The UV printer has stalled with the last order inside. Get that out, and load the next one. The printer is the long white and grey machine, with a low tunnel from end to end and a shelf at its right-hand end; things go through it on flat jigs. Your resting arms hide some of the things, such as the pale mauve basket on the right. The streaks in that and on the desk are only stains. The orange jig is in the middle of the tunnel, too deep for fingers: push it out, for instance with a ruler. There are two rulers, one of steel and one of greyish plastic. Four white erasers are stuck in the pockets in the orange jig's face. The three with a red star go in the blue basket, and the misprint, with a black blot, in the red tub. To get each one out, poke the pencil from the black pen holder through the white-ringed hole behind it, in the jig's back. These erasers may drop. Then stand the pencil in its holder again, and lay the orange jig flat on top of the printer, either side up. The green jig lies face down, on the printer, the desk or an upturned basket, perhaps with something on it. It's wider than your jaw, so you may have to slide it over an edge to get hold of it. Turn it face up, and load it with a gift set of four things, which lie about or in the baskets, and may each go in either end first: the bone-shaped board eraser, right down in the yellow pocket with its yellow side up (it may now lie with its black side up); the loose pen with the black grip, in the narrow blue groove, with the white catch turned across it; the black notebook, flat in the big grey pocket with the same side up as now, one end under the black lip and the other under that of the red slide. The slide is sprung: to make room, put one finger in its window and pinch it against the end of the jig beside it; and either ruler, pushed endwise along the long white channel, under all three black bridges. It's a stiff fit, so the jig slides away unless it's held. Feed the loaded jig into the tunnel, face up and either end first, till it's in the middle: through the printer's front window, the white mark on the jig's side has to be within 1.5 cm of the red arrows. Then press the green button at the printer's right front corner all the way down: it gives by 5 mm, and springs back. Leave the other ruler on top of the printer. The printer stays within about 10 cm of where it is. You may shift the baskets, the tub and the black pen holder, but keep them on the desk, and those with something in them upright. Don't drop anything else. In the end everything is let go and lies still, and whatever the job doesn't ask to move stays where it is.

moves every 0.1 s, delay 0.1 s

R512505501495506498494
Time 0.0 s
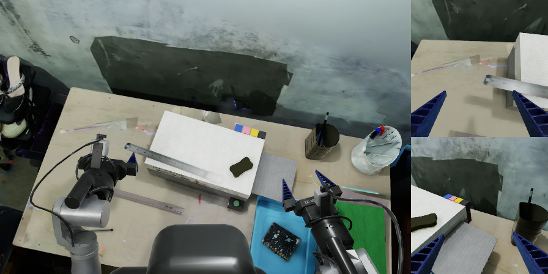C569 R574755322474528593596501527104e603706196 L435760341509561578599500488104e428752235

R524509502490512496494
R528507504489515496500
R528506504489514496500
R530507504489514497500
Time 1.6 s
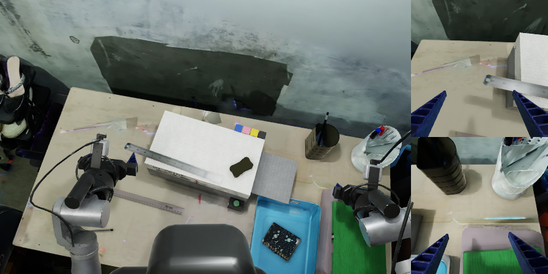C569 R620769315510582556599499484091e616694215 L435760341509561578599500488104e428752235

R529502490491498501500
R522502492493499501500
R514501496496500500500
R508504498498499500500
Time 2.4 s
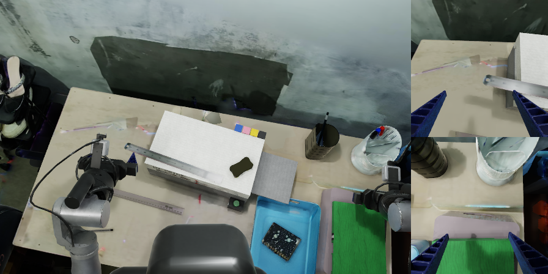C569 R633774310506590543599500487091e618688221 L435760341509561578599500488104e428752235

R503505499
R504505499498500500500
R504505499
R503503499
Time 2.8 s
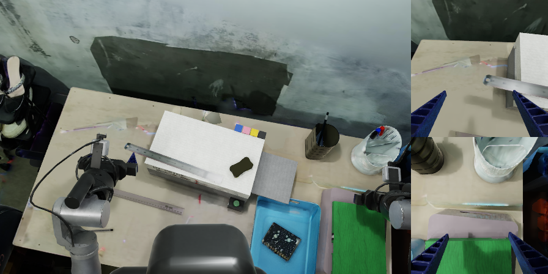C569 R634775309506591541599499488091e618688223 L435760341509561578599500488104e428752235

R501502499
hold
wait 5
R498511498499500501500
R496523496499502501500
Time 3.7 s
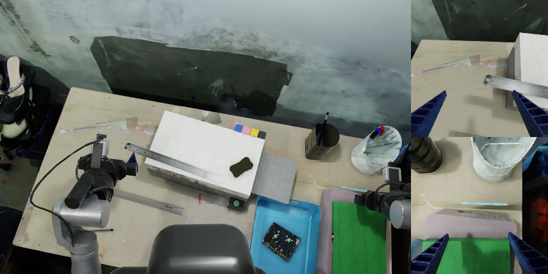C569 R634777309505591541599500488091e618689223 L435760341509561578599500488104e428752235

R497526495
R499522497
R502512487498502501500
R503505476495504501500
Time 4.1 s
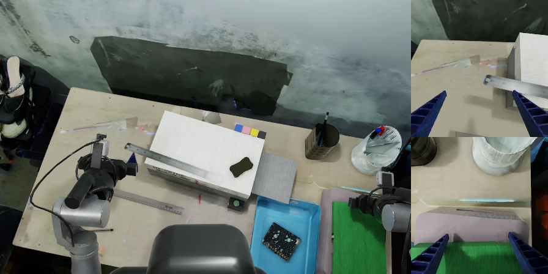C569 R633785307505592539599501485091e618692224 L435760341509561578599500488104e428752235

R503501471493506501500
R502500470492506501500
R503499470493506501500
R503499470493507501500
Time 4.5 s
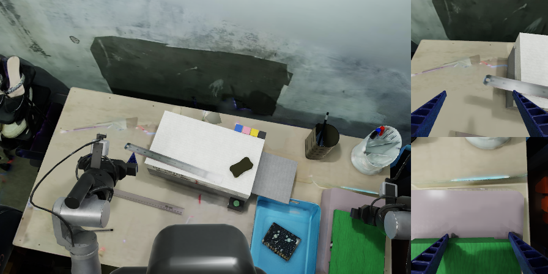C569 R634786294506595529597501476091e617689220 L435760341509561578599500488104e428752235

R501500471492507501500
R500500475493506501500
R500499482495504501500
R501484493
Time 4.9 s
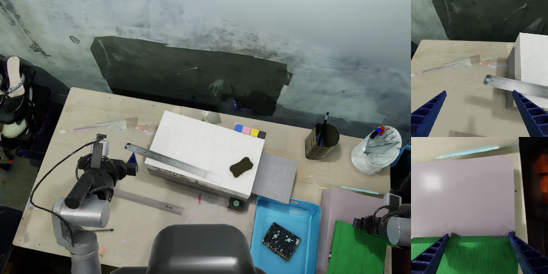C569 R634786285506598520595501469091e617686217 L435760341509561578599500488104e428752235

R502469502
R502477506
R501492502
hold
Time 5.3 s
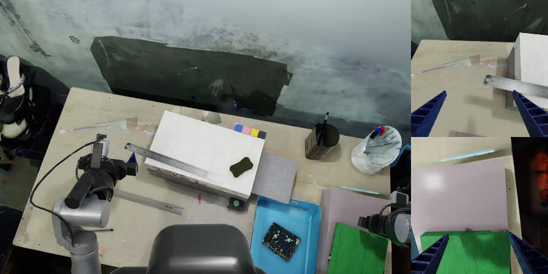C569 R635779285506598519595501467091e617683216 L435760341509561578599500488104e428752235

hold
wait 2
R504496486500497493500
R508492472500494486500
R504493477500496490500
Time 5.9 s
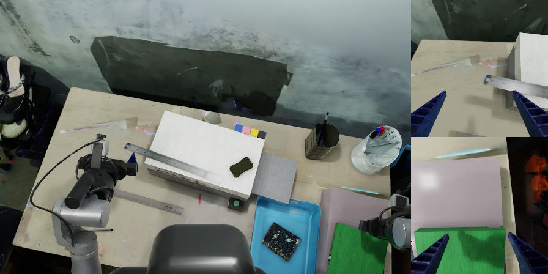C569 R637777279515597519595491471091e615682211 L435760341509561578599500488104e428752235

R503492478500496490491
R508490472499494485491
R503494475499496490495
R503493478499496490500
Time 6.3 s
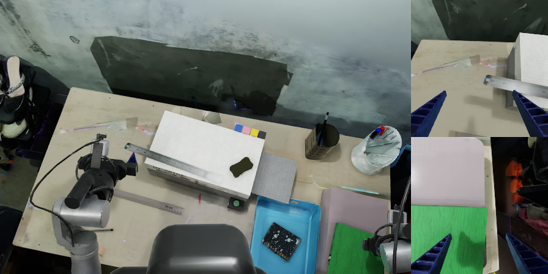C569 R638774270528594519594477477083e611680201 L435760341509561578599500488104e428752235

R508491472499494485500
R503494477499496490500
R501495476498497490500
R507491471498495485500
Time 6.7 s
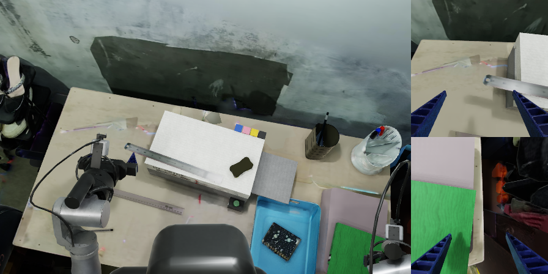C569 R641771260542588520590460484083e605679192 L435760341509561578599500488104e428752235

R501496475498496491500
R501496476498497490493
R506491472497495485493
R500497476497498491500
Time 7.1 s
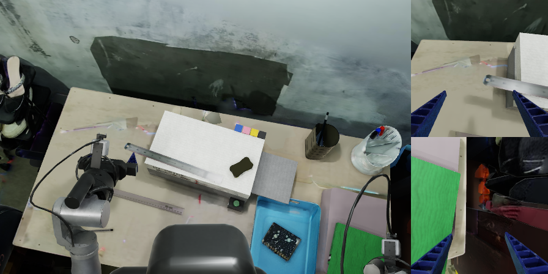C569 R644767250558579520582443491078e598679183 L435760341509561578599500488104e428752235

R501496476497497490500
R505492471497496485500
R500498475497498491500
R500498478497498491492
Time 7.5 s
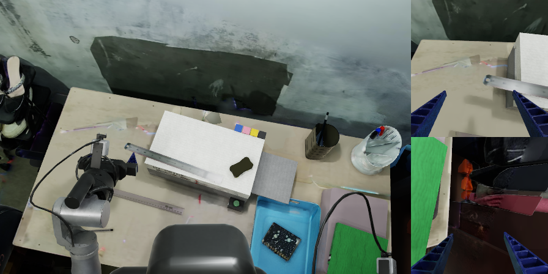C569 R645765239570569519571429498076e587680175 L435760341509561578599500488104e428752235

R505492472497497484492
R501496463495499483495
R500497464494499483500
R495500469495498484487
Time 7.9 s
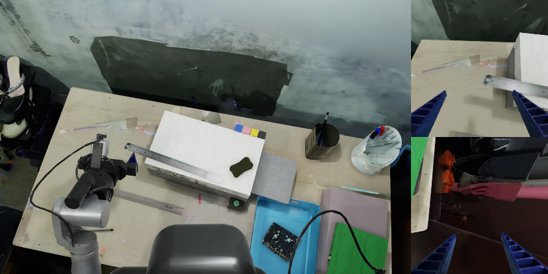C569 R647760228584552519552415505069e574684169 L435760341509561578599500488104e428752235

R489504471496496485487
R481511480498490491493
R475517486498485496500
R474518491499482498492
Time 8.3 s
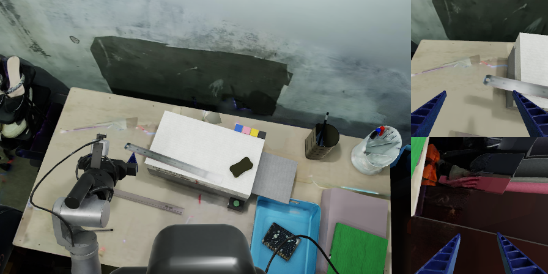C569 R640762220589535531532406515056e558688165 L435760341509561578599500488104e428752235

R474519494500482500492
R476519497500482500500e515492502
R476518499501481500500e524497503
R476518502503480499500
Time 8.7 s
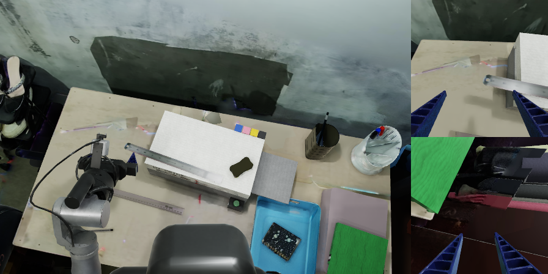C569 R631767220579533551526406519049e557685165 L435760341509561578599500488104e428752235

R477518501503481499500
R477518503504482498493
R477517504504482498493
R476517505505482497500
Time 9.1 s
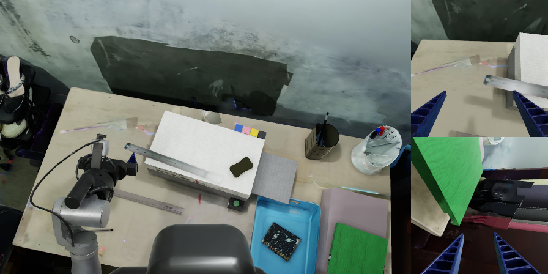C569 R622773222563526573518404519045e565691166 L435760341509561578599500488104e428752235

R478516503506482496500
R487512502504490498500
R489510501503492498500
R485509503505490498500
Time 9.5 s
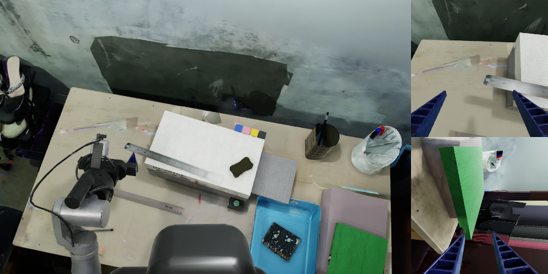C569 R615778223548518586510402515043e569702170 L435760341509561578599500488104e428752235

R486511503504490498500
R491508502503494498500
R494507502502496499500
R495508503502496499500
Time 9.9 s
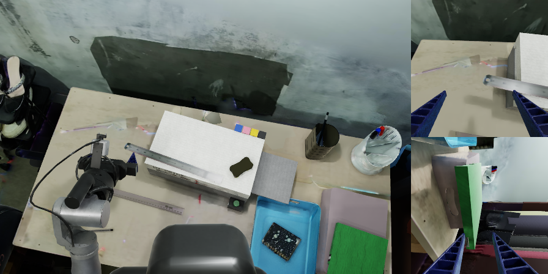C569 R610780224539511591505401510043e570710173 L435760341509561578599500488104e428752235

R496507503502497499500
R495507503501497500500
R495507503501497500500
R496506504502497499500
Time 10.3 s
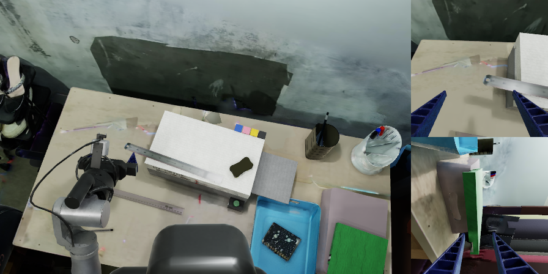C569 R609783225535508593503400508043e570716176 L435760341509561578599500488104e428752235

R496505503
R497504501
R498502500
R498501501
